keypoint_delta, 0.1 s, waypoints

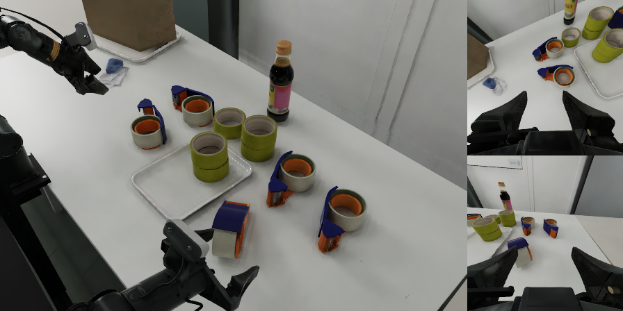R -7 594 389, 68 31 67, 71 -3 -71, 100. L -332 559 866, 50 77 41, 40 22 -89, 67. Camera 749, 0 69 73, 100 0 0

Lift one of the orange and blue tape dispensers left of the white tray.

L604530607401538426448564424
